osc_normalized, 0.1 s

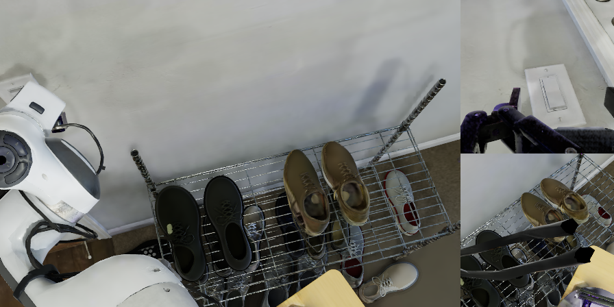R 650 89 438, 59 -2 -80, 27 95 18, 88. Camera 132 -27 1256, 30 -19 -93, -54 -84 0

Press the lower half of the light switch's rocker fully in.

[0.000, 0.000, 0.000, 0.000, 0.000, 0.000, -0.99]
